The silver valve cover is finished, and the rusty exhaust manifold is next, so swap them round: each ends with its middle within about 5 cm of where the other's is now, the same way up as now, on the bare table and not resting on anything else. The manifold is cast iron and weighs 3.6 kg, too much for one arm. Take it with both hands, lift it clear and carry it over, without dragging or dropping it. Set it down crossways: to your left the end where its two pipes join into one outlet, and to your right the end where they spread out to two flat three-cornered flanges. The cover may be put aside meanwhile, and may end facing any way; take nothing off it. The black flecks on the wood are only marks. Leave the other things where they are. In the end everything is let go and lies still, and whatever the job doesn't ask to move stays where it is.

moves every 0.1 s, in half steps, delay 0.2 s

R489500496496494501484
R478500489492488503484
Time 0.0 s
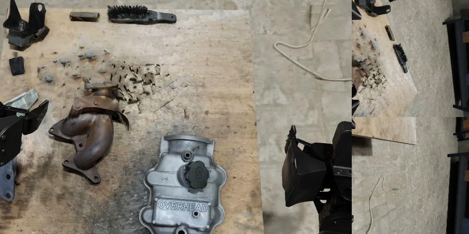C574 R573709304511557582599499487105e553675177 L432678316543556570585501447105e405672206

R456498481485474506487
R439496471479464509500e572482505
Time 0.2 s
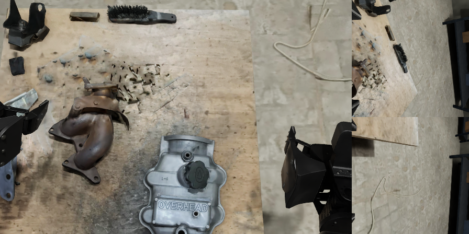C574 R571710303507559580600500491092e555674177 L432678316543556570585501447105e405672206

R428492467475458508500e581478515
R423494462473454508500
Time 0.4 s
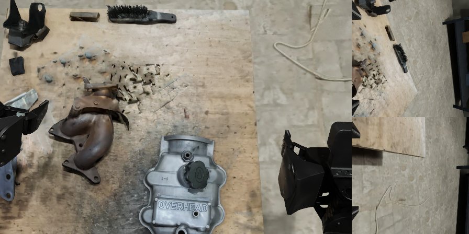C574 R564711299494566575600505504089e561673178 L432678316543556570585501447105e405672206

R417492463473452510500
R419494462473450510500
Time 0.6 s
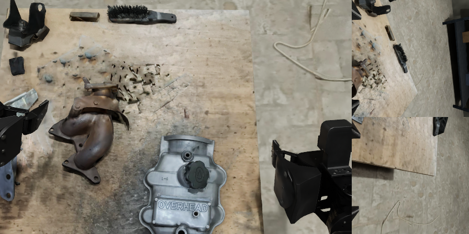C574 R555711294479573565598510520089e569671180 L432678316543556570585501447105e405672206

R419494462473450510500
R423496462471452509500
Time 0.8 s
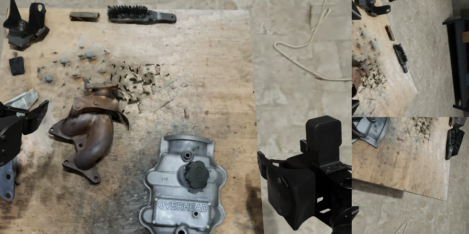C574 R544710288461578549590520539089e577667187 L432678316543556570585501447105e405672206

R423498462471452509500
R423496464473452508500
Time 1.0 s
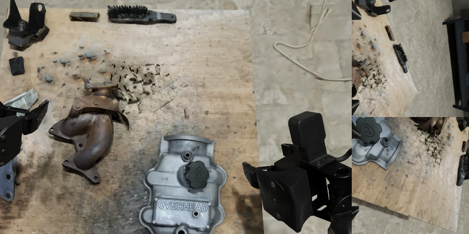C574 R537710285453580536583526549089e580665192 L432678316543556570585501447105e405672206

R429514471477462506500
R432530480483470505500e508478566
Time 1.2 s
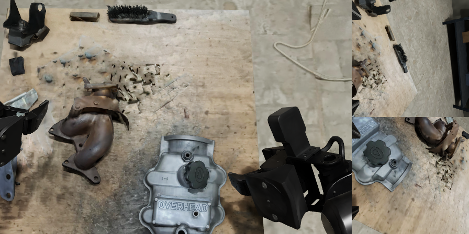C574 R529709280445581519572535559089e584662200 L432678316543556570585501447105e405672206

R448536490490484504500e500488540
R474536500496494499500
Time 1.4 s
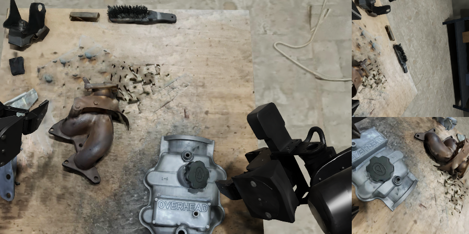C574 R521712278441580508564541564089e585660206 L432678316543556570585501447105e405672206

R488520500
R494506499
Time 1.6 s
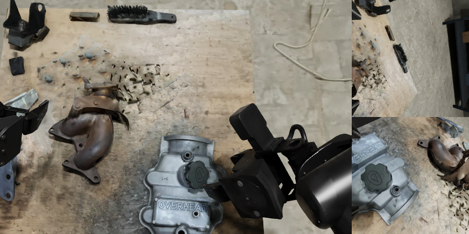C574 R518716278441581505563542565089e584660209 L432678316543556570585501447105e405672206

hold
hold
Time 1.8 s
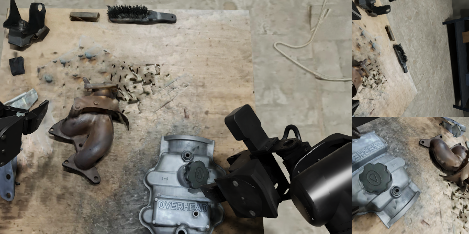C574 R518716278441581504563542565089e584660209 L432678316543556570585501447105e405672206

R495510507
R490518512
R475536510
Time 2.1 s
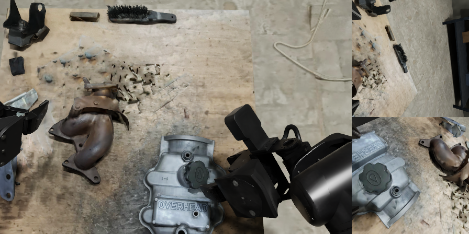C574 R518717278441581505563542565089e584660210 L432678316543556570585501447105e405672206

R463552508
R462554502
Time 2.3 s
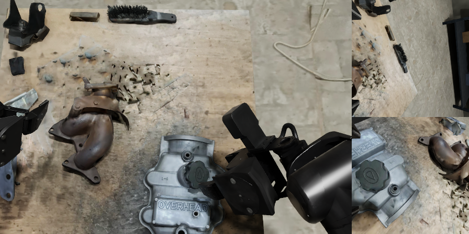C574 R516720280441581505563542565089e582661211 L432678316543556570585501447105e405672206

R465546497
R475534498
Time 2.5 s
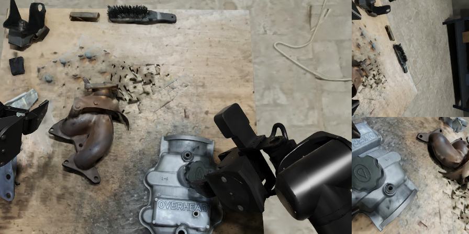C574 R511726281441581505563542565089e578663212 L432678316543556570585501447105e405672206

R481526497
R492516499500502500460
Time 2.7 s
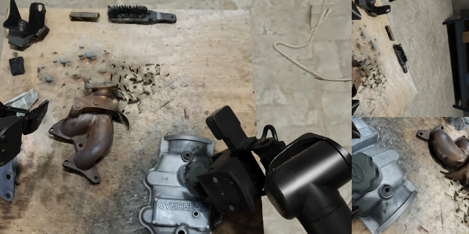C574 R509729281441581505563542565089e577664212 L432678316543556570585501447105e405672206

R495508497500502500460
R498502498500500500460e509494503
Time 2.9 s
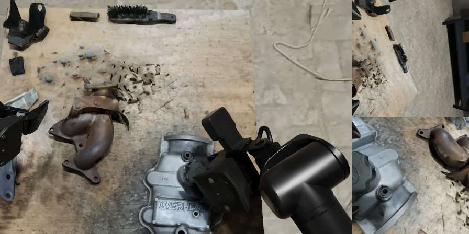C574 R509731281442581505564542565069e576664212 L432678316543556570585501447105e405672206

R496500499500500502460e509492507
R498500498500500500460
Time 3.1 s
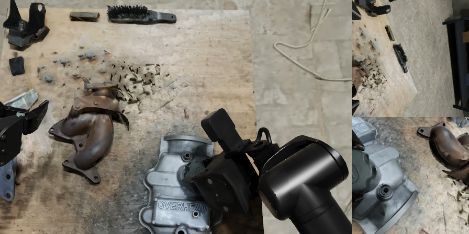C574 R508731280441581506564542565061e577664212 L432678316543556570585501447105e405672206

R498500498500500500460
hold
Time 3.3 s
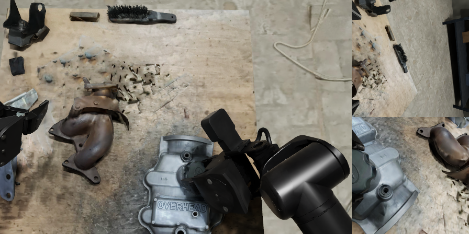C574 R508731280441581506564542565060e577664212 L432678316543556570585501447105e405672206

hold
R500486498
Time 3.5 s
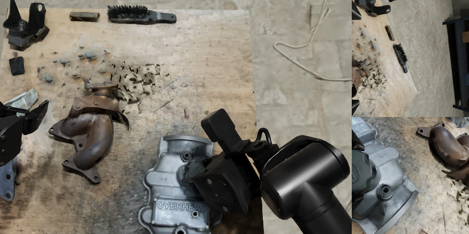C574 R508731280441581506564542565060e577664212 L432678316543556570585501447105e405672206

R500472498
R503454518500508502490
R505438542503516504490
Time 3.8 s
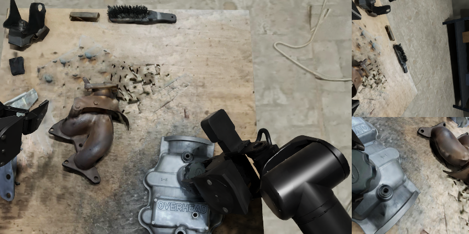C574 R510729279443582505565541563060e577663212 L432678316543556570585501447105e405672206

R513444579505534505490
R522460602505548505490
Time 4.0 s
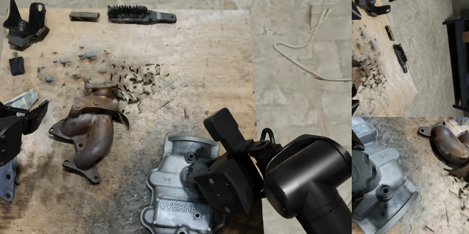C574 R511726282444583507569541560060e576664213 L432678316543556570585501447105e405672206

R528476611503556506490e442520519
R525484609501556508490e441514526
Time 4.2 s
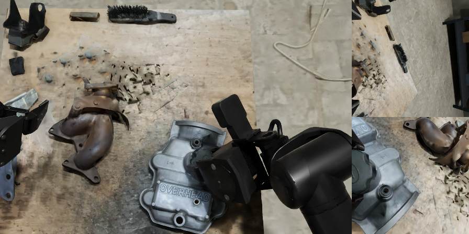C574 R515723294448583521580539545060e570667214 L432678316543556570585501447105e405672206

R516486611503556508490
R510484616503558506490
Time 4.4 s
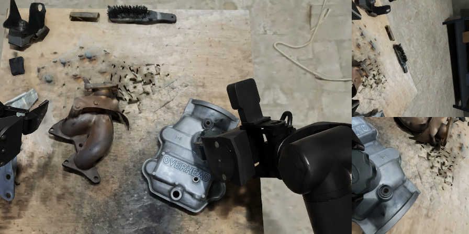C574 R517723302452583528586540532060e564668216 L432678316543556570585501447105e405672206

R492482615504556510490
R484480616506556509490e459486545
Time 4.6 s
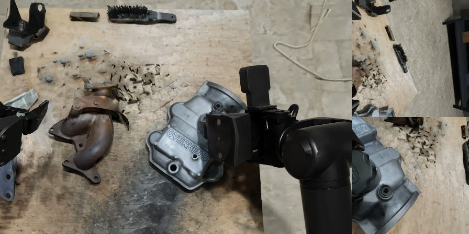C574 R520724316461583540592538509060e553669220 L432678316543556570585501447105e405672206

R480480617505554507490
R481488612503552504490
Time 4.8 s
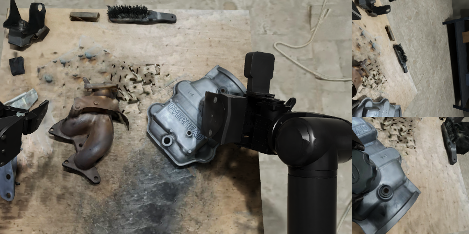C574 R519723324467582547591540494060e550668223 L432678316543556570585501447105e405672206

R482508590502540502490
R477518571504528501490
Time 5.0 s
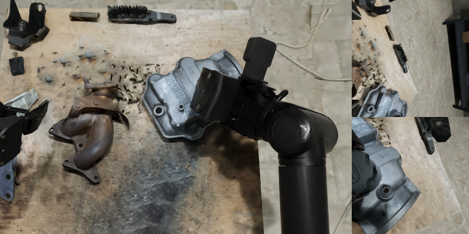C574 R519724335477582552588540475060e550666228 L432678316543556570585501447105e405672206

R486522539502514500490
R493516519
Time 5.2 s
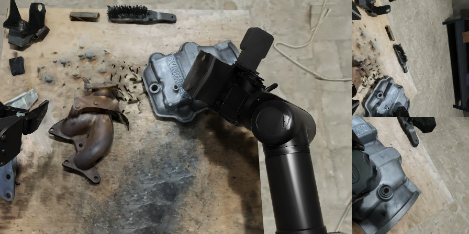C574 R517728342483582555585540465060e549663233 L432678316543556570585501447105e405672206

R494508515
R494504515e514488514
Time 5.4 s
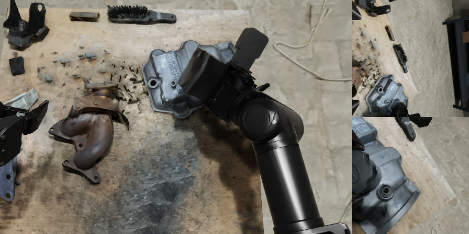C574 R516731342484582555585540465061e549662235 L432678316543556570585501447105e405672206

R495500509e514490510
R501498504
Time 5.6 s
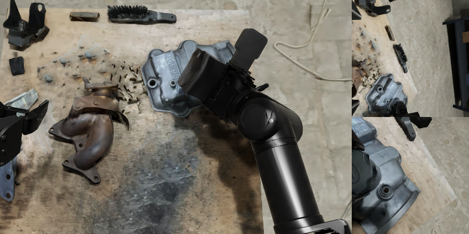C574 R515731344483581556584542465061e550661235 L432678316543556570585501447105e405672206

hold
hold
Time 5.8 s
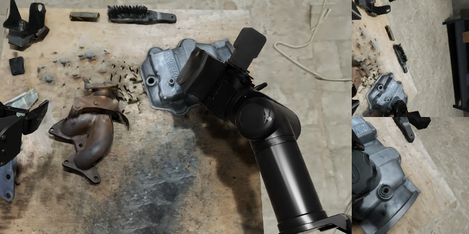C574 R515731344483581556584541465061e550660236 L432678316543556570585501447105e405672206

R502498502502500500529 L502504502502506502481
R502496500502500500529 L503508504505512505481
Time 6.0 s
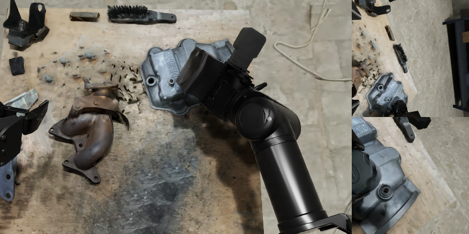C574 R515731344483581556584541465061e551660236 L432678316543556570585501447105e405672206

R503492495500500500524 L505520505510524511486
R504490489500500500508e525500494 L507526507515534516495
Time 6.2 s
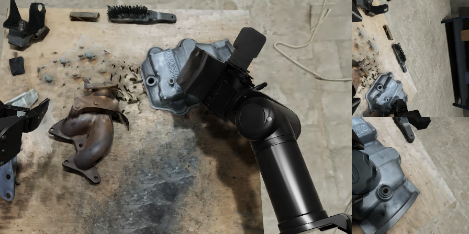C574 R515730344483581557584542466083e551661236 L433678318547555570581506441089e402670204

R507478483e538504484 L505538507515540520500
R512470476 L507540509516544522500e432462503
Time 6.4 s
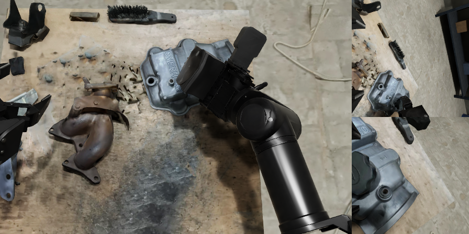C574 R515729343482581556583543465088e553661235 L434679319551553567574512434087e399668203

R501460469500500502475 L508544511518546522500e434462519
R495462458498498502475 L509542509518548522500
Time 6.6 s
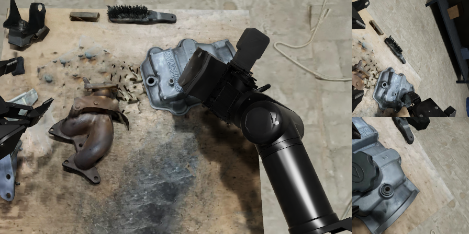C574 R517726341483581557584542466088e556662233 L435682320557553562561523424087e392665203

R480468451497498505482 L507544509518546522500
R467474443497498507495e524514462 L508542511518546523500
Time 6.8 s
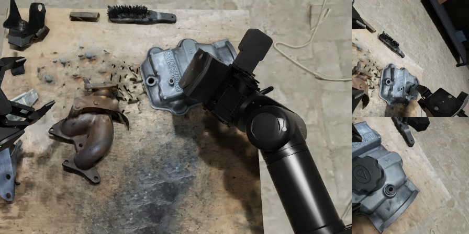C574 R516722337482581556584542466068e559663229 L436686322564553555544533417087e386661206

R447484435496496511500e518516463 L508542513518546523500
R441492432495496509500 L508538515520546521500
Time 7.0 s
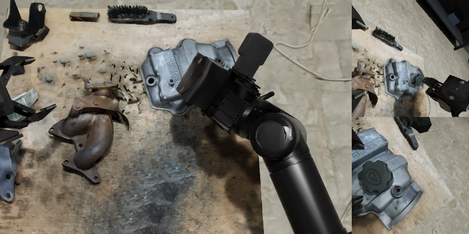C574 R512718331479581555583545465063e561665225 L438690323569555546522545413087e381658213

R431498434493496509500 L506538515520546521500
R429502436494496511500 L506540515520546521500
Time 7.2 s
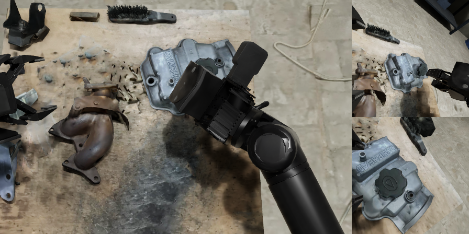C574 R507717326477581553582546465063e561666222 L439692324572557540507551414087e378656218

R426502439494496513500 L508538515518548522500
R425504437494496511500e492512475 L508538513518548523500
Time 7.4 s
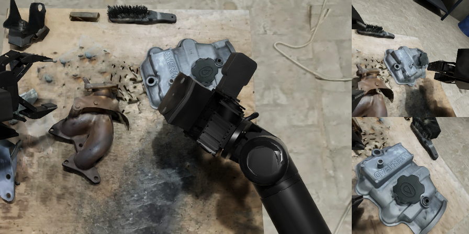C574 R501717320473582551581548466063e560669219 L441696326574560532489558419087e377654226

R425504437494496511500e494510477 L507536517520546523500
R427506437493494509500 L509536517520546521500
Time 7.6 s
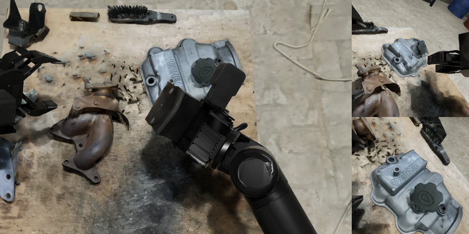C574 R493717314469581550578551465063e558670216 L442699327573564523469561427087e377652234

R429508436494496511500 L509536517520546521500
R425504437494496513500 L507534517520546521500
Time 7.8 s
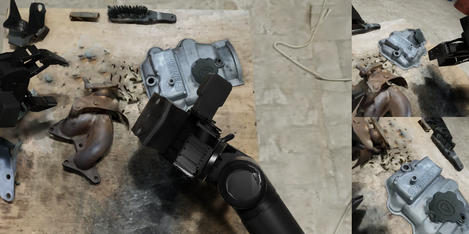C574 R487717308466581547578553465063e557671213 L444703328572568515453563439087e379651243

R425506437492496511500e483510480 L509532519522546521500
R424506441492496511500e484506486 L511530520522546521500
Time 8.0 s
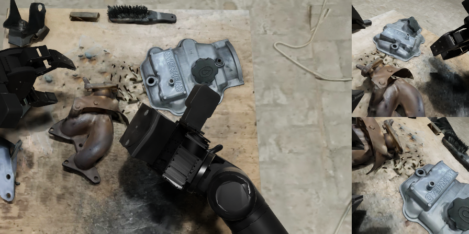C574 R479718302462581545576555465063e555672211 L444706329568573508438563453087e383651251

R427508447495496509500 L511528519520546521500
R429510450495496509500 L511528520520546521500
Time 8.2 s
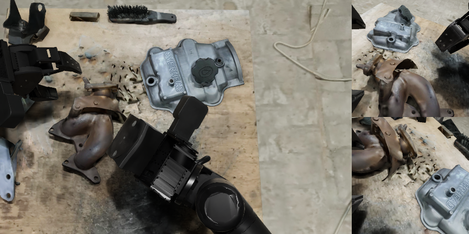C574 R470719295458580542574557464063e553674209 L446711331561579502423559475087e389649261

R441516463495496509500 L511524519519542517500
R454522477495498507500e489500508 L511518517517538516500
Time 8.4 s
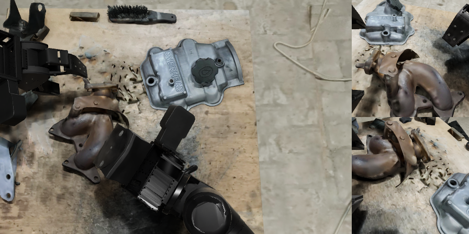C574 R465719292455580541573559465063e551674208 L447714332556583499418555489087e393647267

R474522492e499496518 L506514511512528512500e509468533
R484516501 L507508507507518507500e499470522
